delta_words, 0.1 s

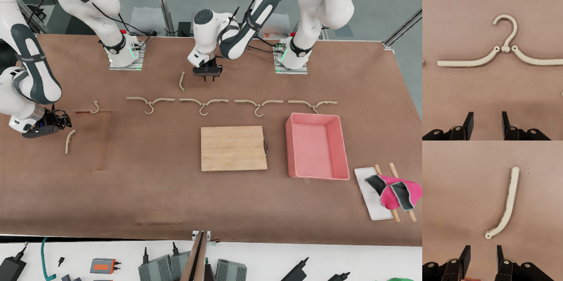R -734 855 363, -4 100 8, -96 -1 -29, 38. L -6 828 630, 4 100 -1, -100 4 3, 41. Camera 932, 0 95 32, 100 0 0

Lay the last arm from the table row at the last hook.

R left 15 down 26 near 47 tipnear 3 cw 5 tipright 1 L right 41 up 21 near 5 tipaway 1 cw 1 tipleft 2 open 1
